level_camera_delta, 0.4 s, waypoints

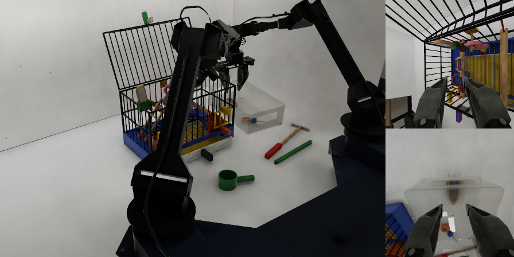R 147 597 1335, 3 100 -1, 89 -2 45, 44. L -46 469 1060, -70 72 -4, 63 63 45, 28. Camera 668, 0 50 87, 100 0 0

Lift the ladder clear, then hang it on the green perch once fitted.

R500500500500500500501 L490536496498498500499
